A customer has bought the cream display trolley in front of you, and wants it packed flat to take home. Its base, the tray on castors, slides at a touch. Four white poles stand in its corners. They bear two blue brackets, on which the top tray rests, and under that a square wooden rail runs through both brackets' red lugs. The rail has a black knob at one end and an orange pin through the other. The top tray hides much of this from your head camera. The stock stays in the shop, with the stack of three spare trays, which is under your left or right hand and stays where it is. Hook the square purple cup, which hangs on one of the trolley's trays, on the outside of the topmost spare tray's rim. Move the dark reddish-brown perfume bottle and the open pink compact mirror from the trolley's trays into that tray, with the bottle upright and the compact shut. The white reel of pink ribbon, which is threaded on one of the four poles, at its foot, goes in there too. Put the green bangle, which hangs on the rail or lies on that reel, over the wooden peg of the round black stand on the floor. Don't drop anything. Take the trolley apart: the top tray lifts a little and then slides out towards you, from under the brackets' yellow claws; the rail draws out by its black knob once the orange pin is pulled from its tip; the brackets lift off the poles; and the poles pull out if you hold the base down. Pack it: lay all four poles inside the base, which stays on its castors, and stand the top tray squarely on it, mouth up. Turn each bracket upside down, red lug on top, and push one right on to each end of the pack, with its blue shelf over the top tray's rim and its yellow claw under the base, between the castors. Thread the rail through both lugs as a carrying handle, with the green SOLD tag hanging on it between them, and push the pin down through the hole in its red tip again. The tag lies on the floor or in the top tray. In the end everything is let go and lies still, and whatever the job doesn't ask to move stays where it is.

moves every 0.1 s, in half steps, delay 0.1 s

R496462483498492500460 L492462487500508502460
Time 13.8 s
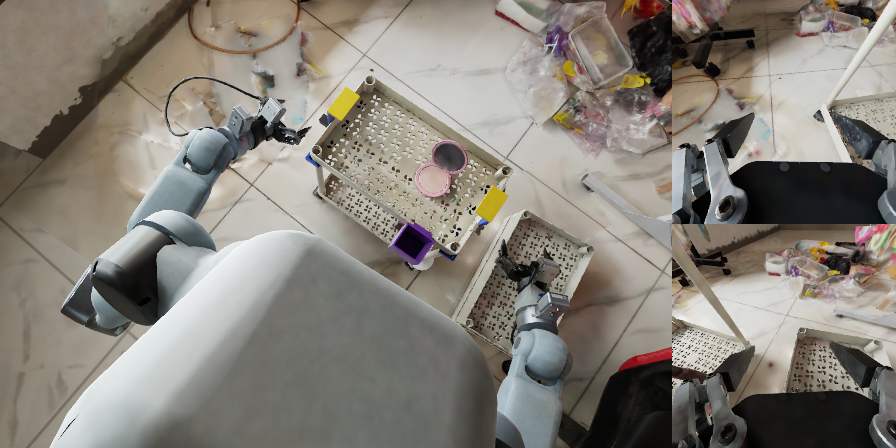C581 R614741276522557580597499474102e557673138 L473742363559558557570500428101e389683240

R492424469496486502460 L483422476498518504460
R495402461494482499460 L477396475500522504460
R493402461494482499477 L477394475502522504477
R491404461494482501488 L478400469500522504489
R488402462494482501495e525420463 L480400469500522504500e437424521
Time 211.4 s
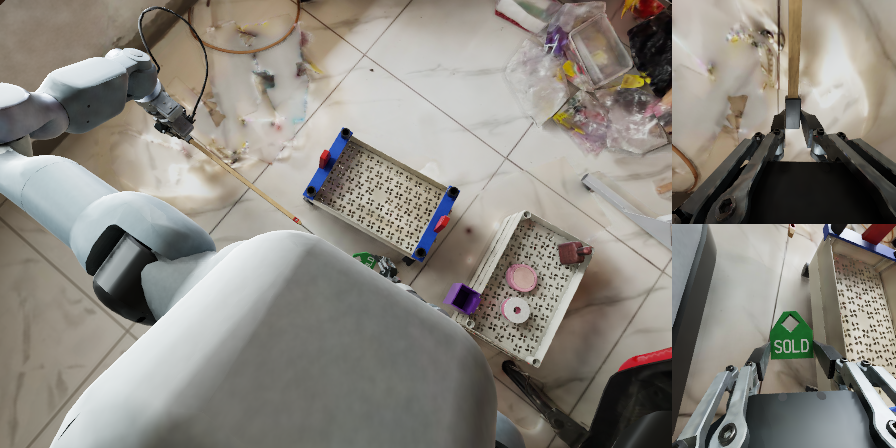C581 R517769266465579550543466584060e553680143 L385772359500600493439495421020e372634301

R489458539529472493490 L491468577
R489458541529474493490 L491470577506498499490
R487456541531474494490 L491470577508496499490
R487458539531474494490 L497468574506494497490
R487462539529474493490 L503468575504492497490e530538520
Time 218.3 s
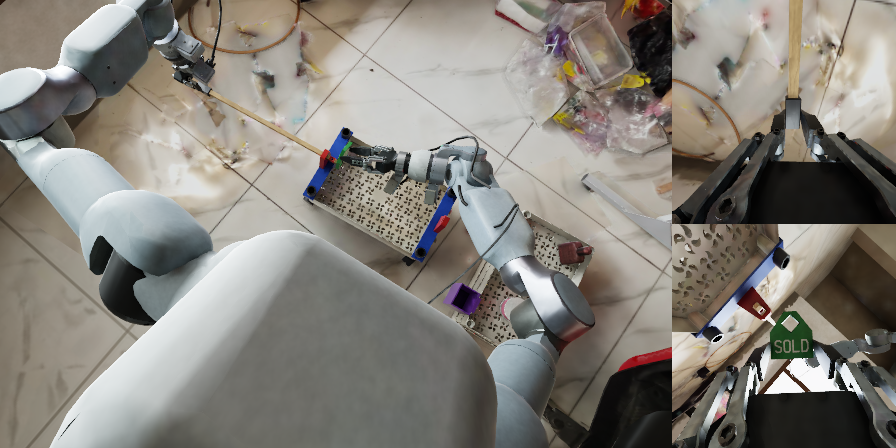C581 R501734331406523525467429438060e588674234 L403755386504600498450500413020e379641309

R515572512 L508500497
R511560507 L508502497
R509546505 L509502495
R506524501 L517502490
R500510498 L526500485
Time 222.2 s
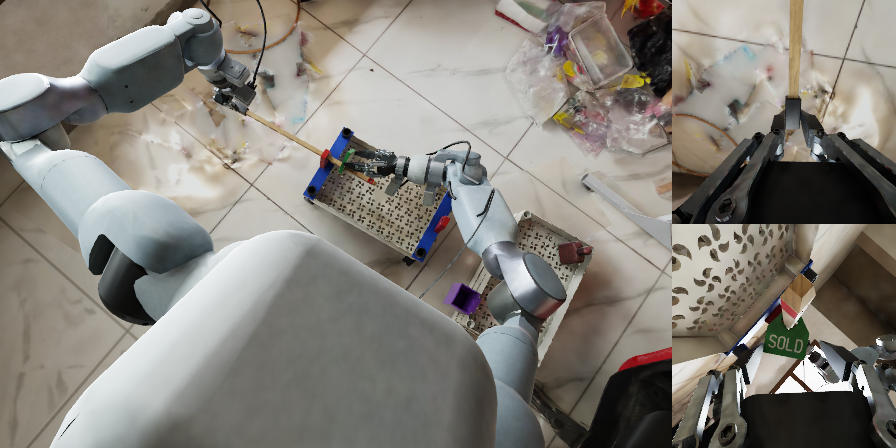C581 R503748333406524525466429438081e580676242 L430755371504600498451501413020e378640307

hold
hold
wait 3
R523484493
R546468485
R560458483500500498460
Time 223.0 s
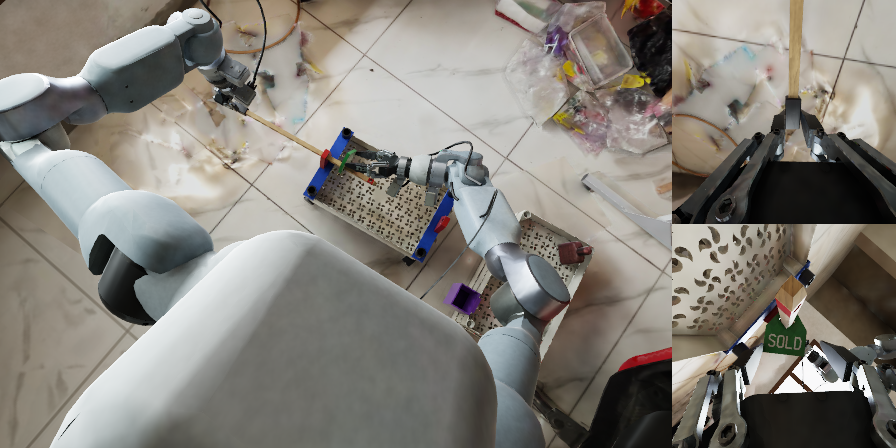C581 R506746332406524524466429438081e582675240 L430755371504600498450501413020e378640307

R556454485500500500460
R543458479488510501460
R538466470474520501471
R527468459469522504483
R519468458469522504492
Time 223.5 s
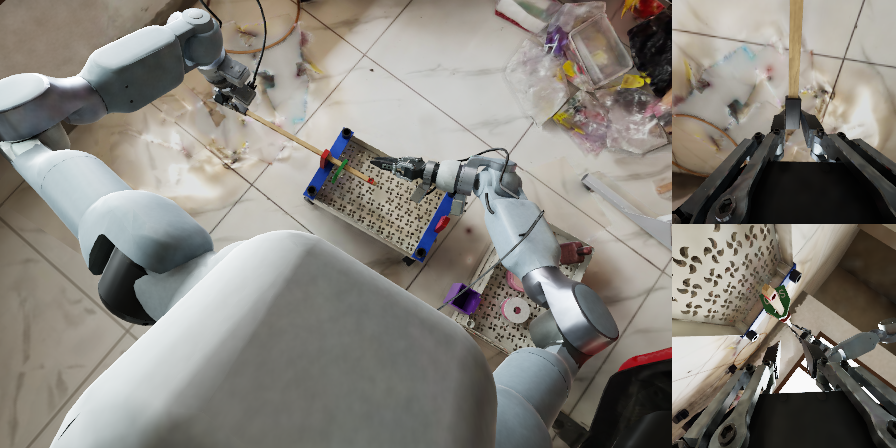C581 R520737327409528531459422452029e596670227 L430755371504600498450501413020e378640307

R519470458471522505500
R521470460471522507500
R521476460471522509500e535466440 L515500490
R523476460471522509500e537458446 L532500482
R525484459469520506500 L543502475
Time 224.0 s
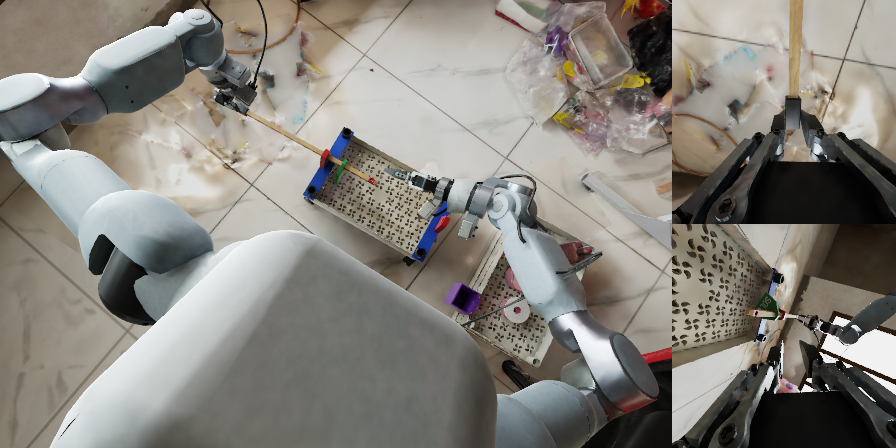C581 R528731319416533542457411485025e605665208 L431755370504600499451501413020e378641307

R523482462471520509500 L546502473
R524484465471522511500 L543498475
R527488463471522511500e525454461 L543498475
R527492463471520511500e526448469 L543498477
R528496465469520510500 L543498477
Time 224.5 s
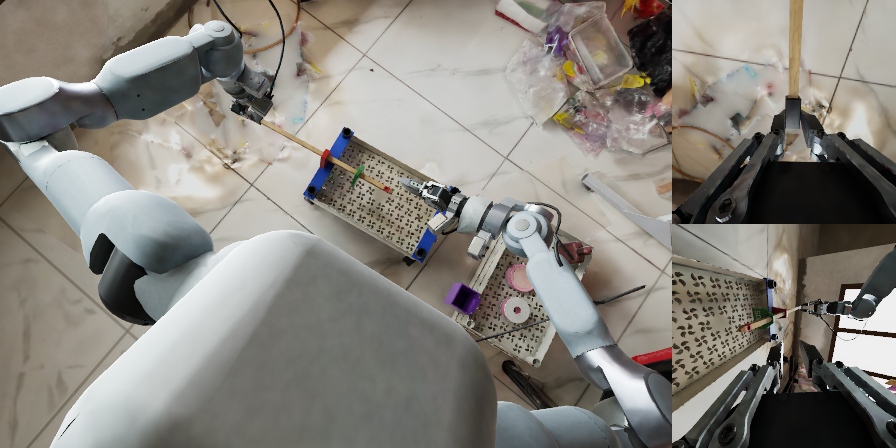C581 R536727311422539549466408519025e611656195 L441755364504600498451500413020e379643308

R530498467470520513500 L543498475
R532500466470520513500 L543498475
R534504466470520513500 L543498475498502500490
R534504468470520513500e511462479 L543498477
R536508472470518513500e510464485 L543498477
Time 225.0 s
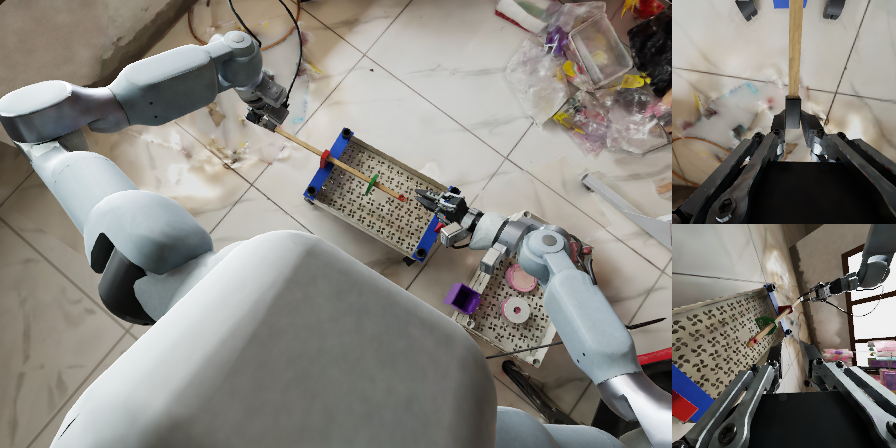C581 R544726303427544553484414548025e614648187 L451755358503600498450500413020e382647309

R540512471470518513500 L543498477
R542516471468520514500 L543498475
R544522471468520512500 L543498475
R545524475470518513500 L543498475
R545526475470520515500 L543498475
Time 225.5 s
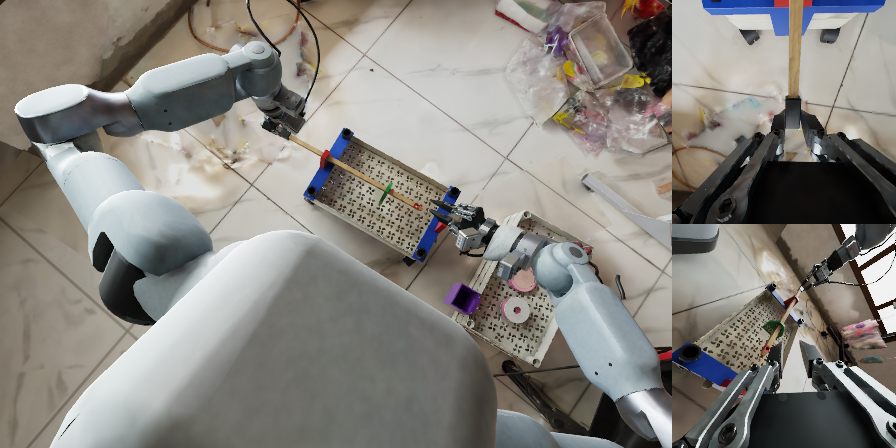C581 R554729297430549553505430571025e615641183 L461755353503600498450500413020e385651310

R547530476468520514500 L528498485
R548534474468518514500 L511500493
R549536478468518512500
R551542478468518512500
R547544481468518514500 Le499488506
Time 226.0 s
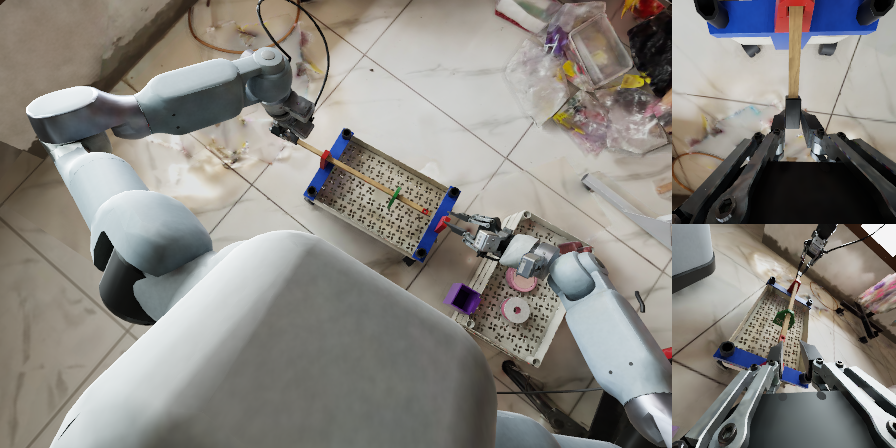C581 R565736291432554550527455585025e616640183 L465755350504600497450500413020e387653310

R545548481468518514500 Le499488506
R540552485468518516500e494530515
R538556484468518516500e492536519
R529558489470516516500
R523554493474512513500
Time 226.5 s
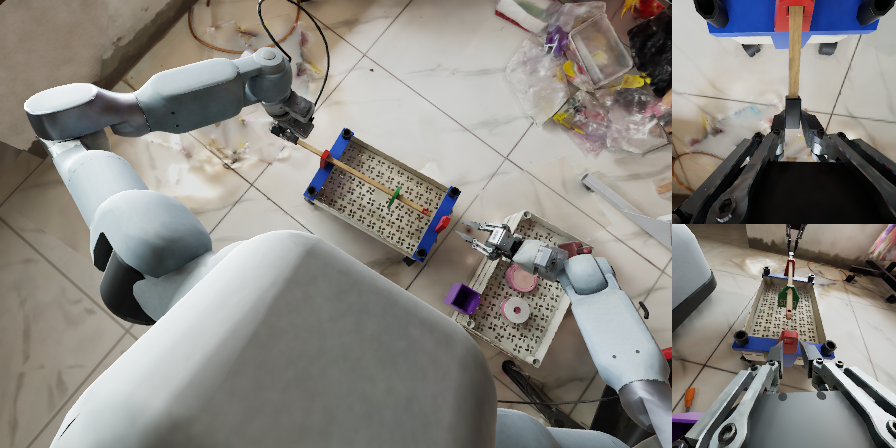C581 R574747287431557545545485588025e615645187 L465755350504600498450500413020e387652311

R517544496481510510500
R507538495489506505500
R498534498
R490526499
R492522501498500502500e489524505
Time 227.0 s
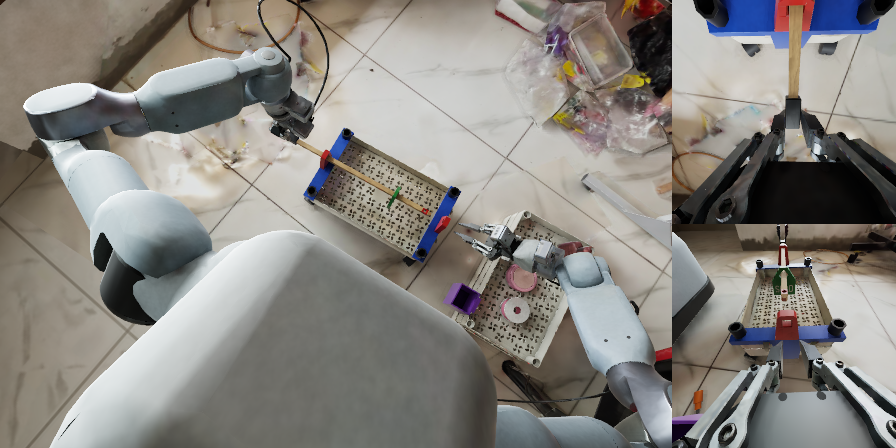C581 R576756287430557543550498586025e613650193 L465755350504600498450500413020e387652311

R494520499e490524503
R496518502
R496516500
R494516501 Le499490506
R496512500 Le499490506
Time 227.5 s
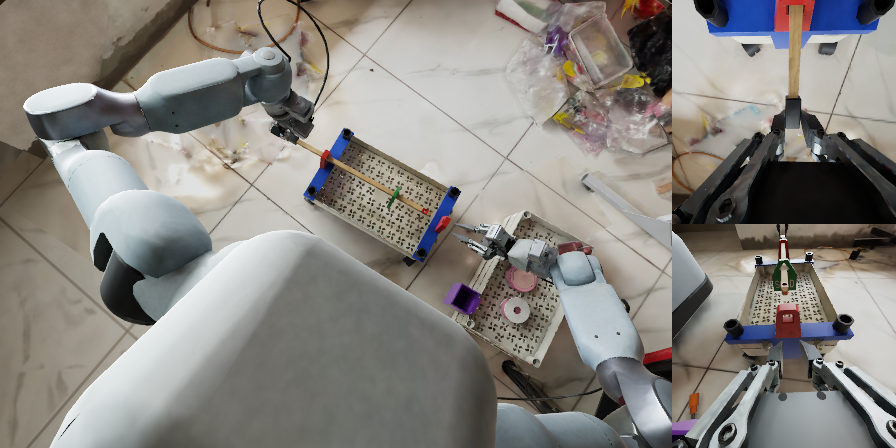C581 R575760288429557542551499586025e612654194 L465755350504600497450500413020e387652311

R498506498
R500504498
R498504498
R498504498
R498504498
R498504498
R498504498
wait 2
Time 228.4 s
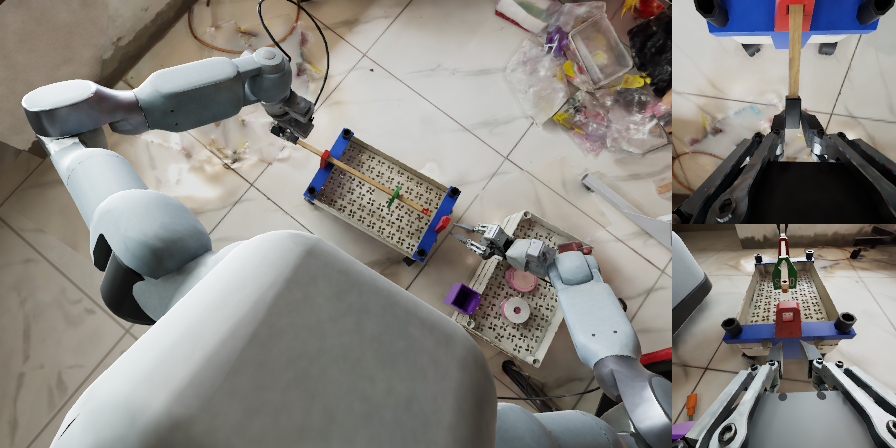C581 R575761288429557542550499586025e611654194 L465755350504600498450500413020e387651312

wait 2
R496500502 L506498499
R492500503 L511498495
R490500503 L511498493502500502490
R488500503 L511498491
R490500503 L513498490
R490498503 L511500491
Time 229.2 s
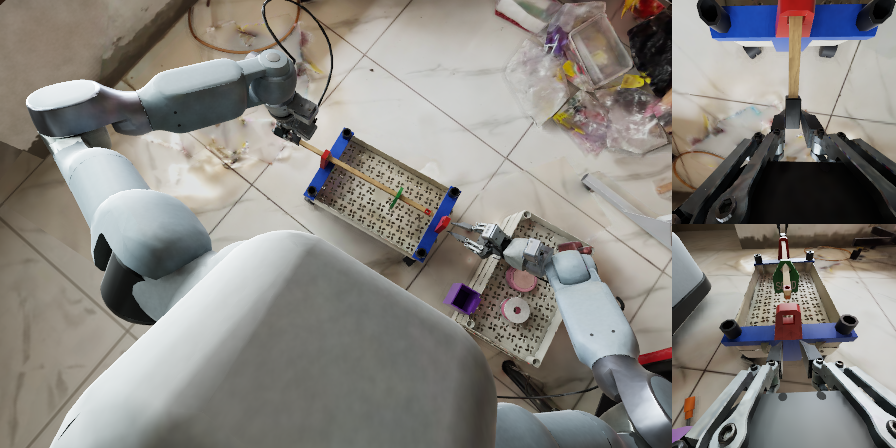C581 R573761289430557542551499586025e611655195 L467755349503600499451500413020e388651312

R490500503 L511500491
R488500503 L511500491500500502490
R490500503 L511498491
R492500501 L513500492
L513500492
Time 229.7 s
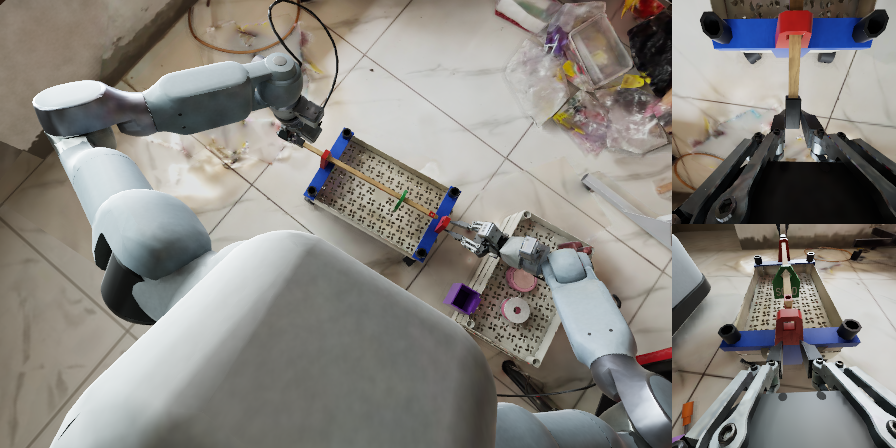C581 R571761290430557542551498586025e611655195 L470754348502600499451500413020e390653313

Re495508493 L511500491
Re495508491 L511500491
L513500492
L513500492
L511500491
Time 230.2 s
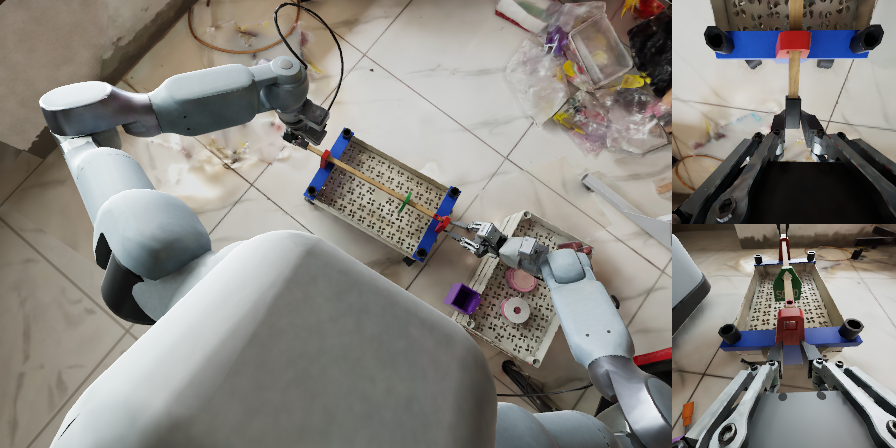C581 R571761289430557542551499586025e611656194 L473754346502600499451500413020e391654314

L511500491
L511500491e507496509
L511500491e509496509
L513500493
L511500493
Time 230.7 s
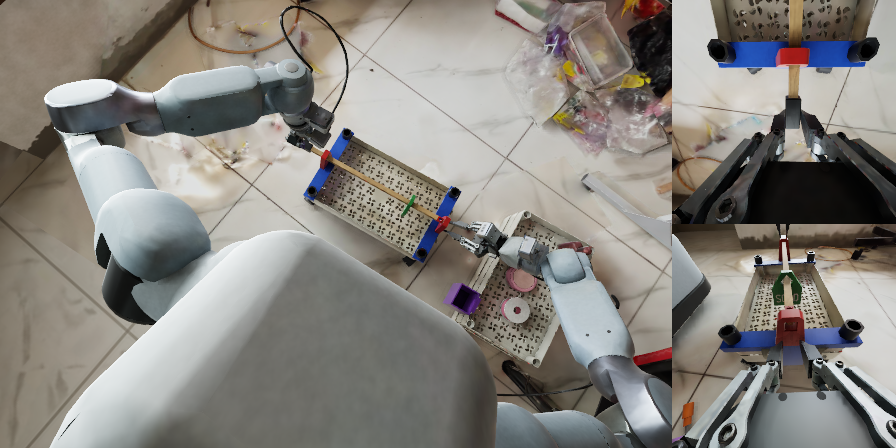C581 R571761289429557542551499586025e611656194 L475754344502600499451500413020e393654315

L513500492
L511500491
L511500491
L511500493
L513500492
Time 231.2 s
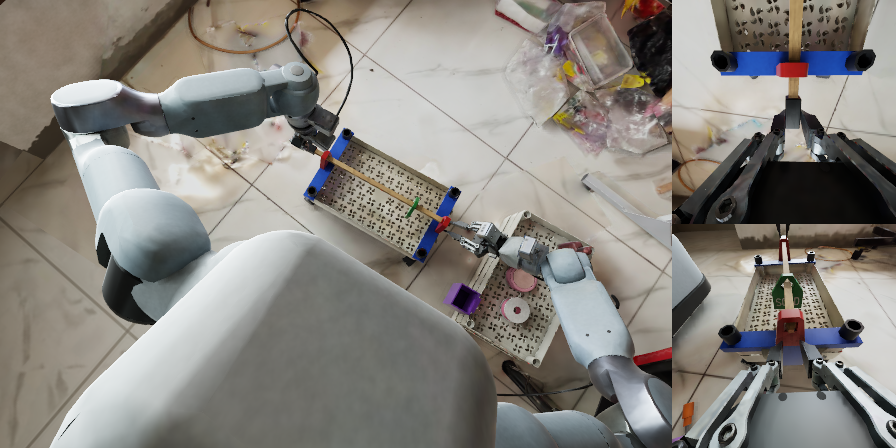C581 R571761289429557542550499586025e611656194 L478754343502600499451500413020e394655315

L513500492
L511502491
L513502492
L511500493
L511500493
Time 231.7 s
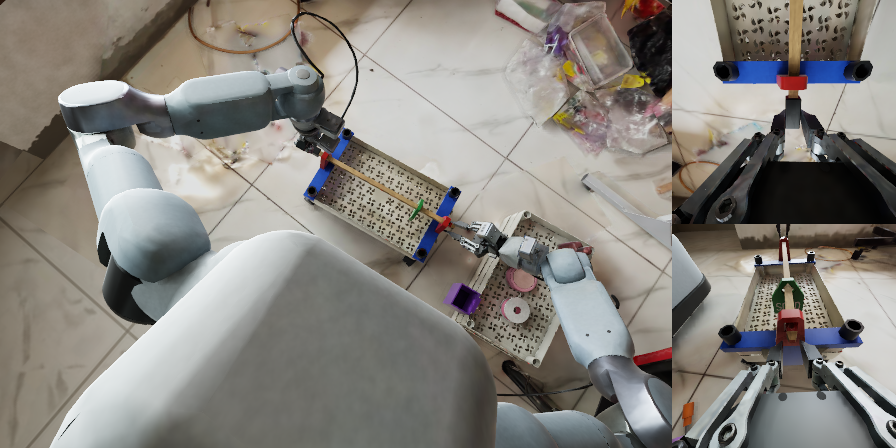C581 R571761289429557542550499586025e611656194 L481754341502600499451500413020e396657316

L511500493
L513500492
L507500495
Re497506494
Re497506494
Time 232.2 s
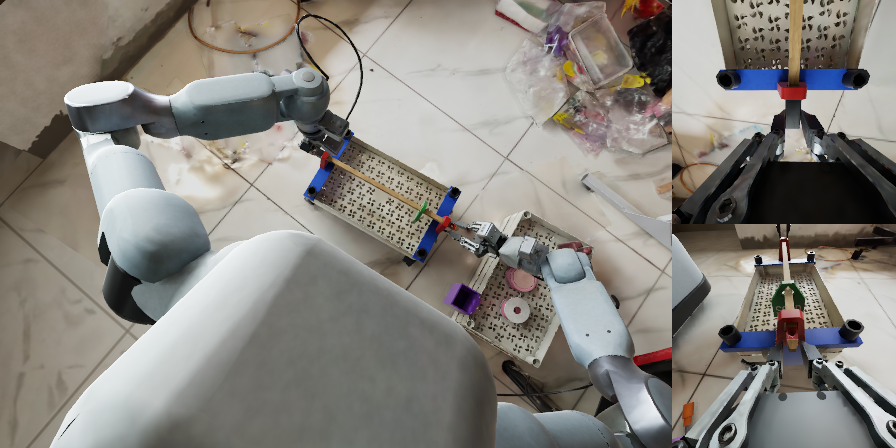C581 R571761289429557542550499586025e611656194 L483754340502600499451500413020e397658316

hold
hold
hold
R524490487
R546480473
R549480460499500492513
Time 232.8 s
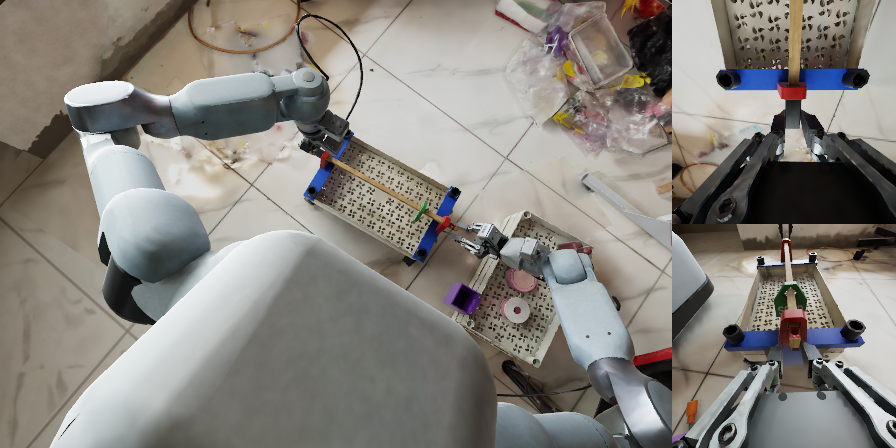C581 R572760287429557541550500587025e611655192 L483754340502600499450500413020e397658316

R536482454502498482513
R496488447501492474510
R471498442498488468500
R454502446496486467500
R450504450494486469500
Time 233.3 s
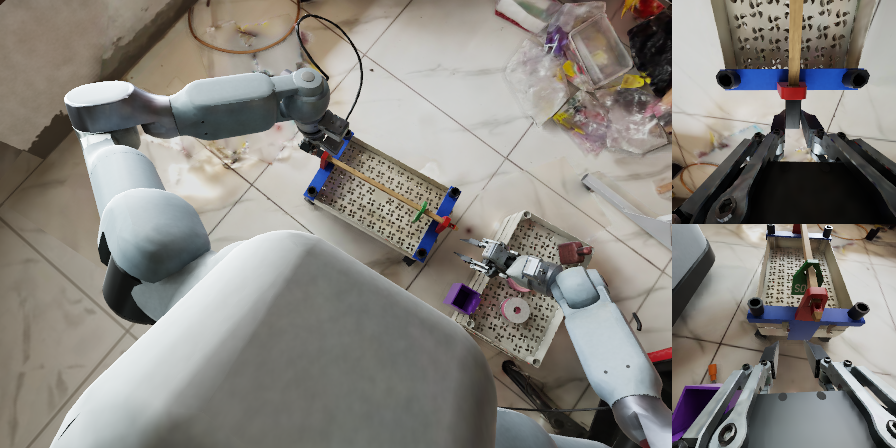C581 R577760274442572537544490589037e613645180 L483754340502600499450500413020e397658316

R452508450492486469500e496482465
R454512450492486469500e495488471
R454514450492488469500
R454516446490488467500
R453520440490488469500
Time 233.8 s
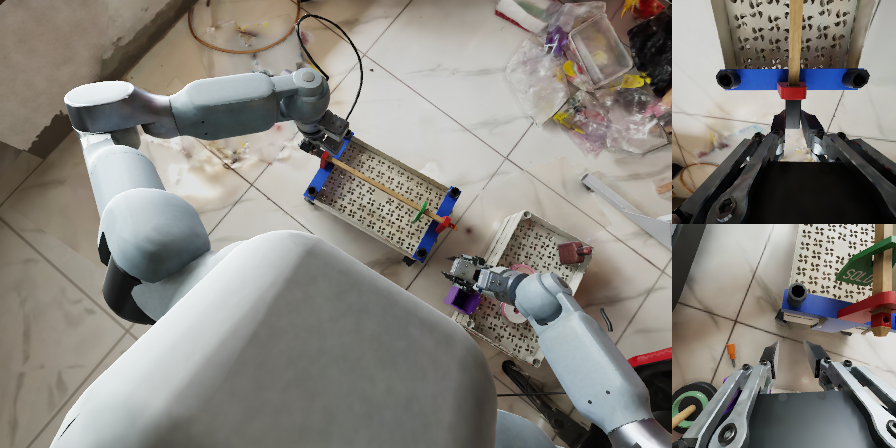C581 R569764261465590525531486594037e613641174 L483754340502600499450500413020e397658316

R455522440489490471500
R459528439487492470500
R461528439487492470500
R466532435485494470500
R467536436485498472500e455586476
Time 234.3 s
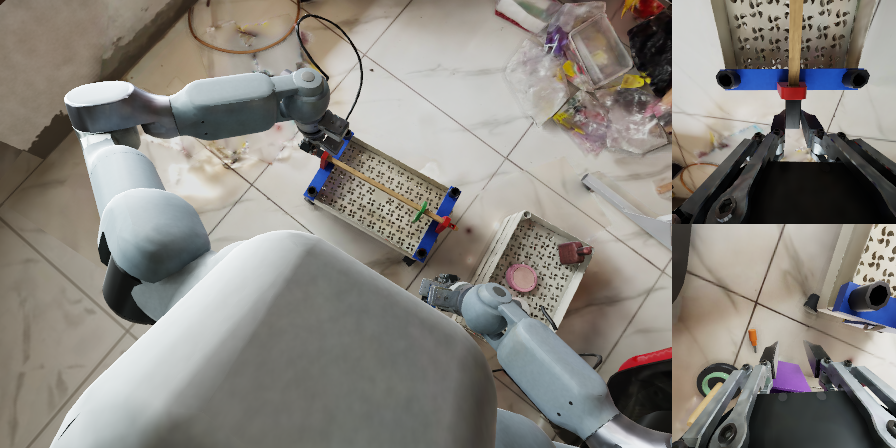C581 R562771247493599513520488597037e611647174 L483754340502600499450500413020e397658316

R475524461490498485500e454570462
R479524461491506489500
R496526467492504481500
R483530454488506486500
R488520468491504495500
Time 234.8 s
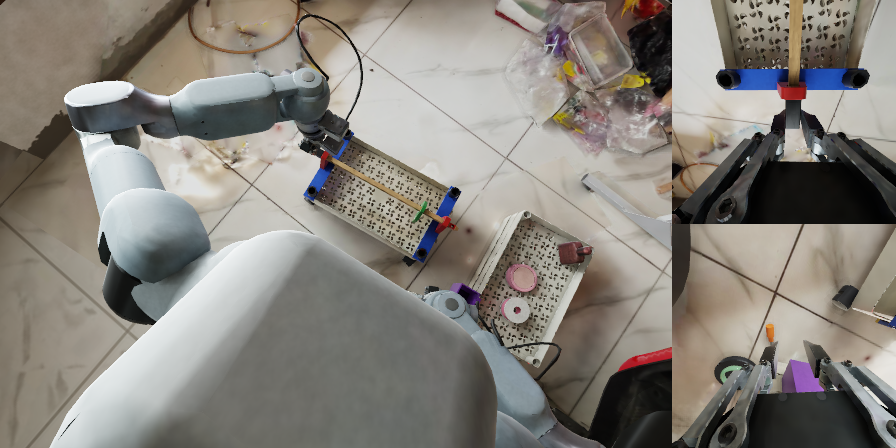C581 R559778237512599505517494598037e596666165 L483754340502600499450500413020e397658316

R498516484495504493500e456530477
R502516484495504489500e451534476
R491520477493504493500
R496516481495502495500
R501512488497502494500
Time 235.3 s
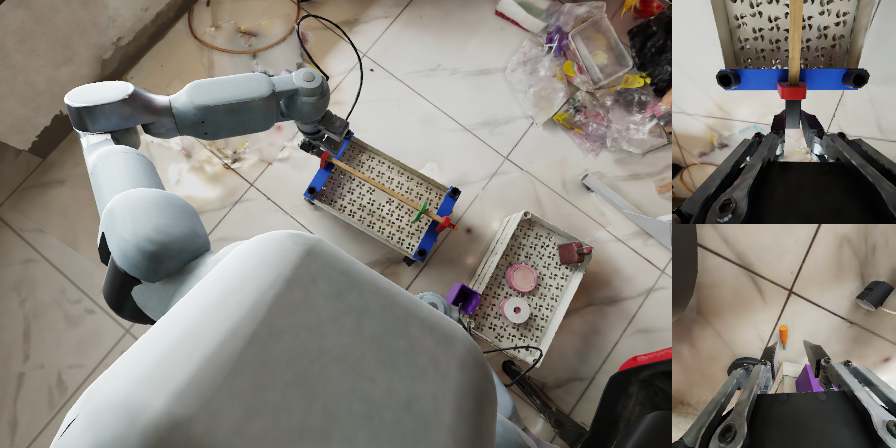C581 R557781233518598499519497598037e585674160 L483754340502600499450500413020e397658316

R500512486495502493500e460520483
R496514483495502495500e458522483
R498512486497502496500
R501508490
R500504496e489504495
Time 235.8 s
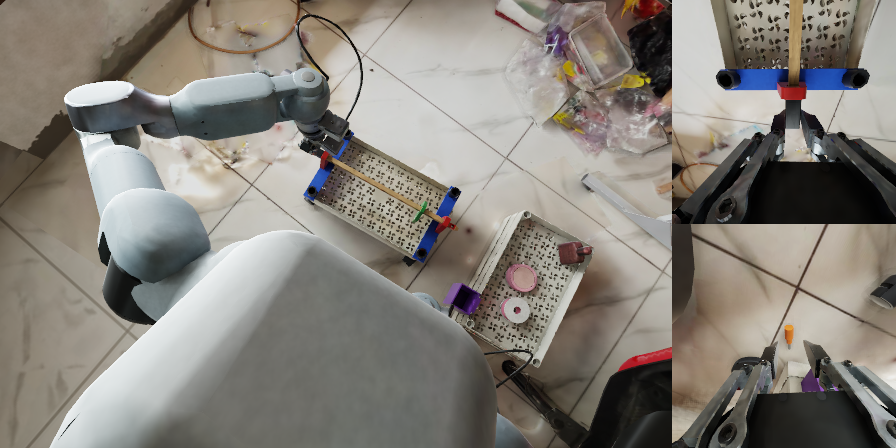C581 R558784230524597496520499598037e578678158 L483754340502600499450500413020e397658316

Re491504495
hold
hold
hold
R506520499
R510538499
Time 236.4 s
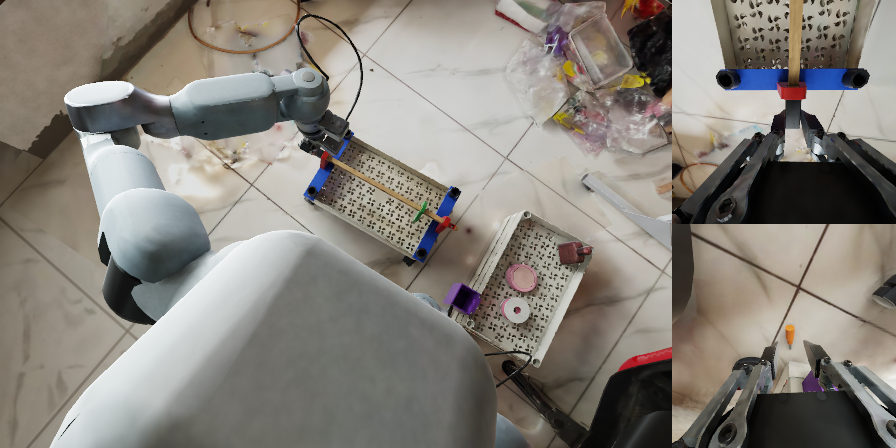C581 R558785230524597496520499598037e576679157 L483754340502600499450500413020e397658316

R512548497498502500500e455520489
R512548497e445524485
R509540493
R511530491
R506516497500502500462e463510487
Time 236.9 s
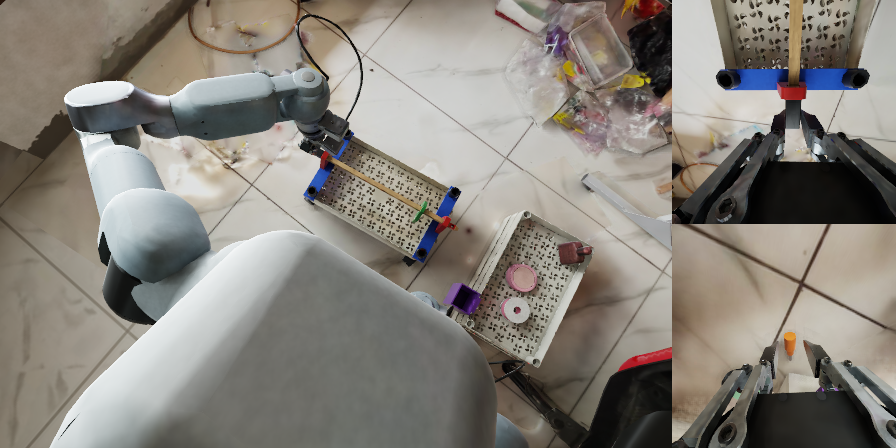C581 R560795230524597495521500598037e568683156 L483754340502600499450500413020e397658316

R500508498500500500462e456510485
R498504496500502502474
R498504496500502502484
R498504496500500500484
R500502496500500500484
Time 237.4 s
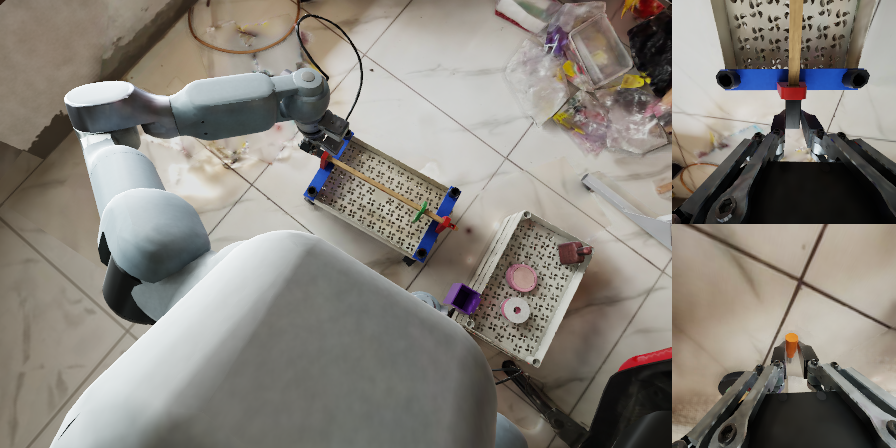C581 R561796230523597496521499598017e563684154 L483754340502600499450500413020e397658316

R494466499502500504490
R487428505503502508490
R479414526510506519490
R469422543517508528490e494478467
R478426548518510532490e492480469
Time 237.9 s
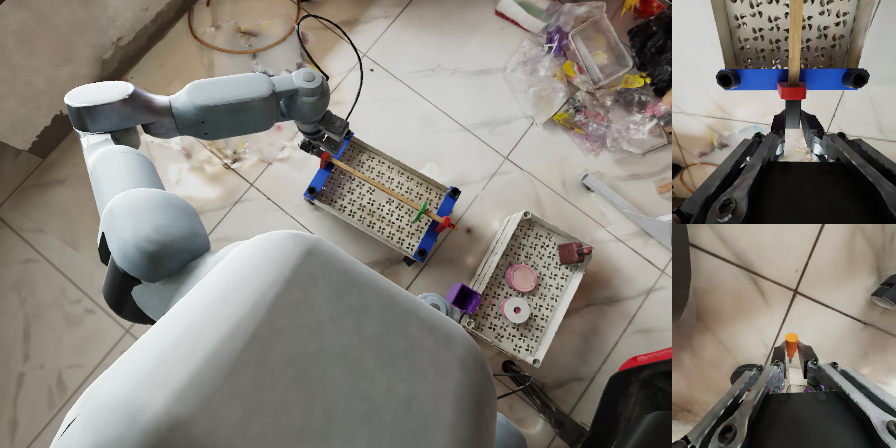C581 R557784232513599498524498597017e566680150 L483754340502600499450500413020e397658316

R484426548518514534490
R506428553517514528490
R510434552515512526490
R512438550515512526490
R518440549515512526490e536482502
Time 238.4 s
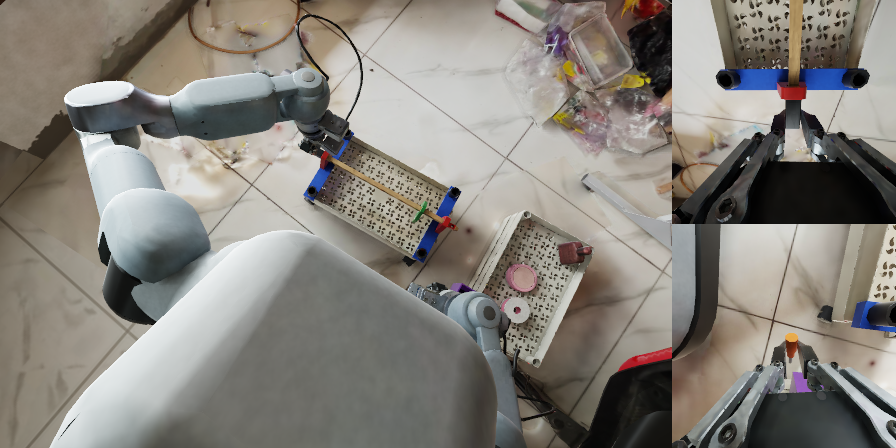C581 R553767244484598512536494593017e567676146 L483754340502600499450500413020e397658316

R522444549513512526490e542480505
R530446552513510524490
R528446554515510524490
R530448550515512524490
R530448552515512526490e531488512
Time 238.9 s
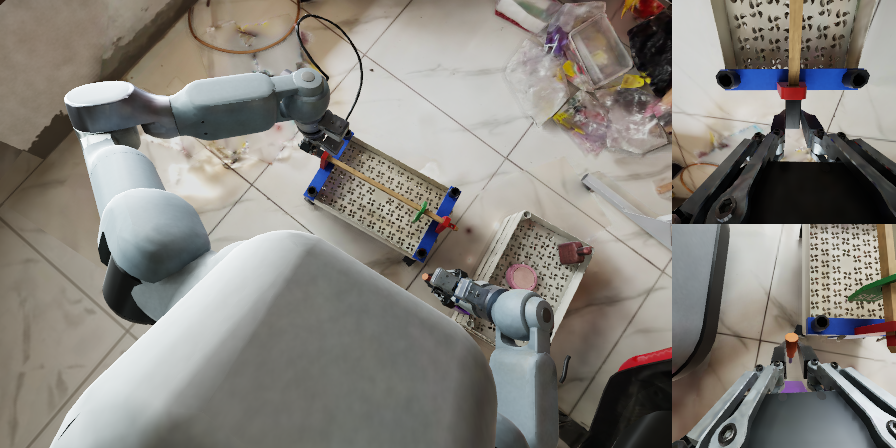C581 R555753255462589526546493589017e572674147 L483754340502600499450500413020e397658316

R532450552515510526490e540486515
R538454553515508524490
R532454554517510528490
R533456558517510528490e523504527
R535460559517510528490e533498530
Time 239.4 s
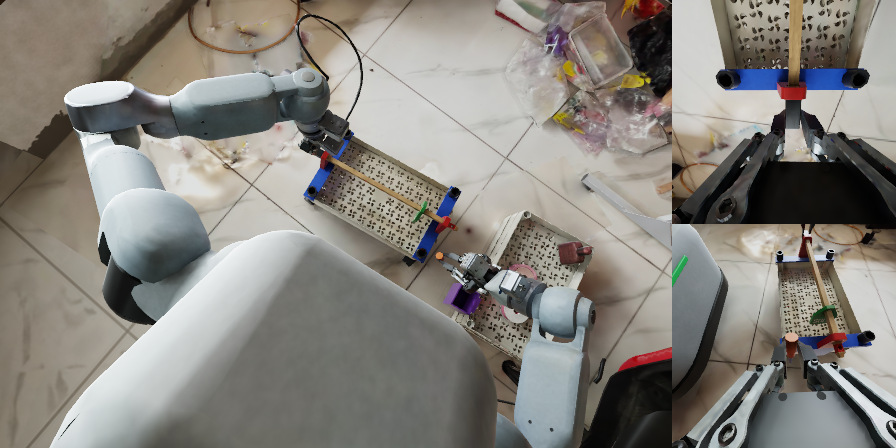C581 R561740269443571542555494584017e577675152 L483754340502600499450500413020e397658316

R537468559515510528490
R533474556515510528490
R524484537510506517490e521500525
R522492533507506513490e528490519
R520494533507506513490
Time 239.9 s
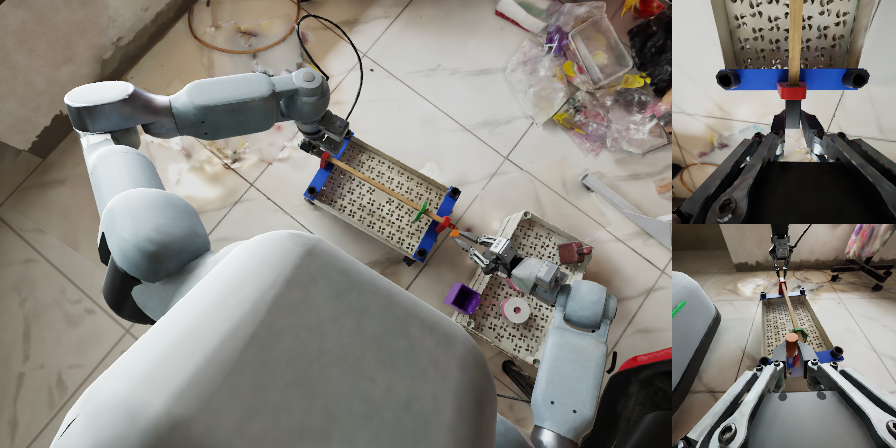C581 R568732281433551554561497579017e581677160 L483754340502600499450500413020e397658316

R520494535506506515490
R515494528507504513490
R512504520505502507490e522492515
R507512513e525484507
R505518505500500502490
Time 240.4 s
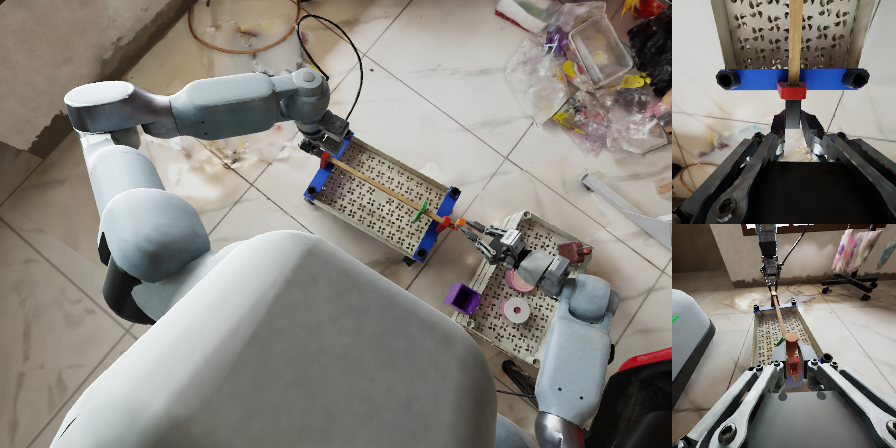C581 R571732287431542559564499577016e584678165 L483754340502600499450500413020e397658316

R501514506
R503514506
R503512508500502502490e515492508
R503510508e517488506
R502508502
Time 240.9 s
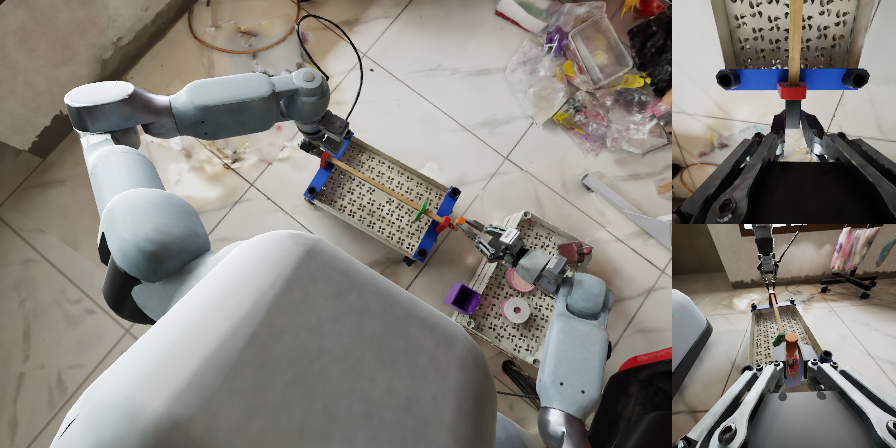C581 R572735289431541560565500576016e586677167 L483754340502600499450500413020e397658316

hold
hold
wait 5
R500504500502500500490
R502510500
R500510500
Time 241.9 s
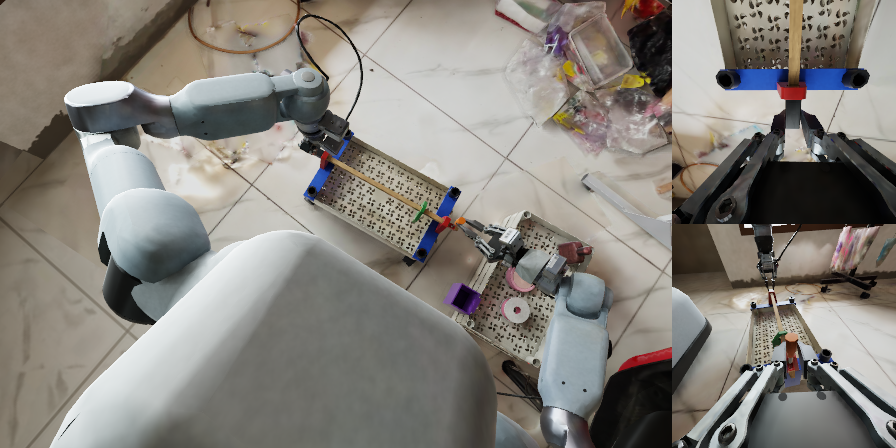C581 R572736289431540560565499576016e587677167 L483754340502600499450500413020e397658316

R500510500
R500514500502500500490e511494505
R500512498e514490504
R500514496
R500512500
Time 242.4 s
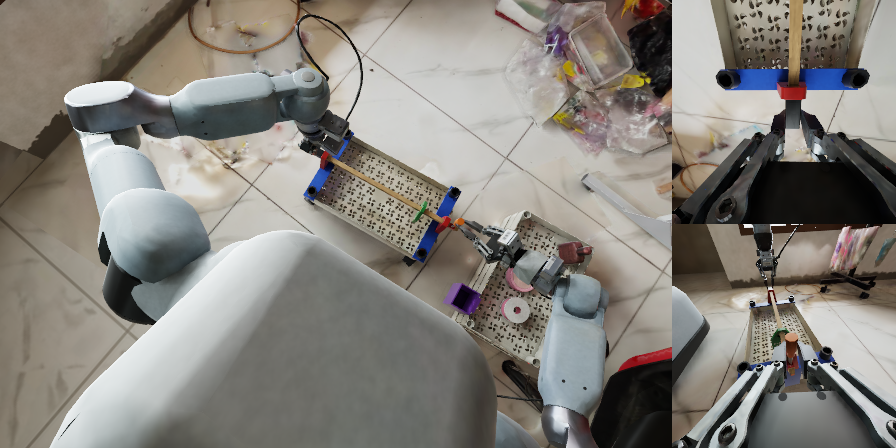C581 R572739289431540560565499576016e588676168 L483754340502600499450500413020e397658316

R500512500
R498514500
R498516500e507496509
R500514500e511494507
R500512498
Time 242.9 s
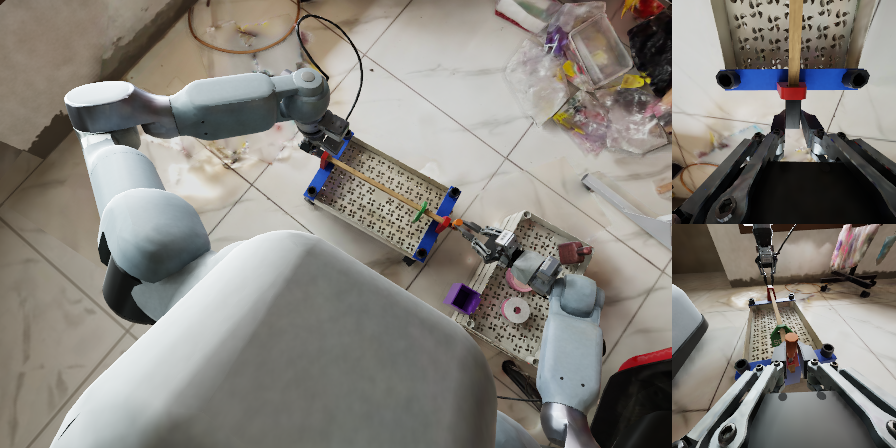C581 R572742289431539560565499576016e589676169 L483754340502600499450500413020e397658316

R500514500
R500514500
R500514500
R500514500
R500514500
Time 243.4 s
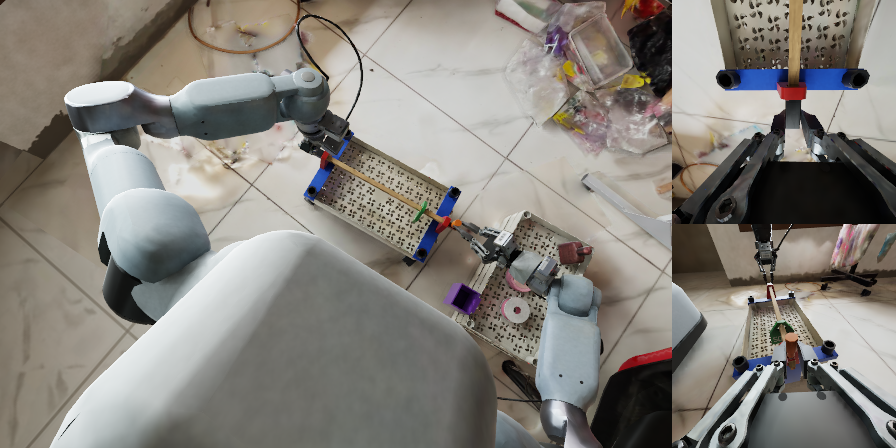C581 R572745289431539560565499576016e589677170 L483754340502600499450500413020e397658316

R500508500
Re508494503
Re508494503
hold
hold
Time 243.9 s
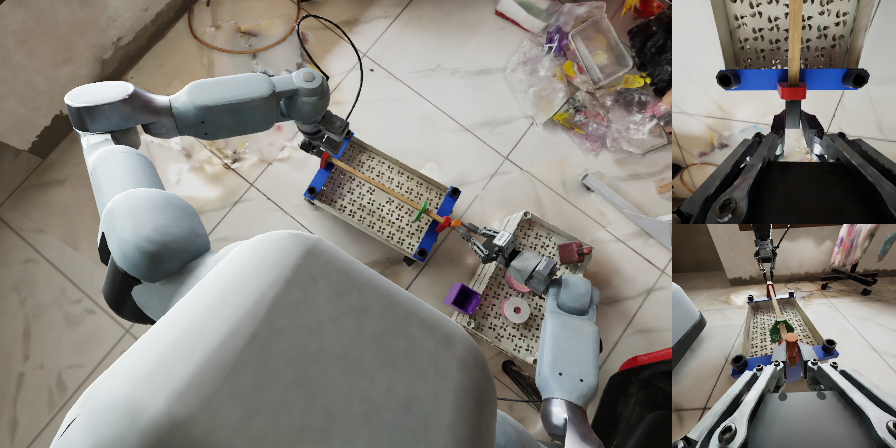C581 R572746289431539560565499576016e590676171 L483754340502600499450500413020e397658316

hold
R498502498500500500524 L500500500500500500527
R500502498500500500524 L500500500500500500527
R500500498500498502521 L500500500500500500523
R498500500500498502507 L500500500500500500507
hold
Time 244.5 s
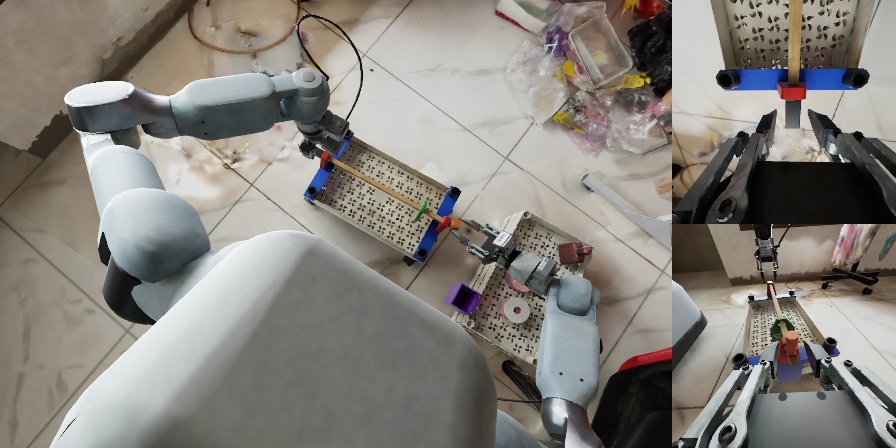C581 R573746289430539560565499576038e590676171 L483754340502600499450500413044e397657316

hold
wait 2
R514484488 L485478508497500496500
R527468475 L470456518493500489500
R538462468 L458446531495498487500
R536462470 L460446529496498485500
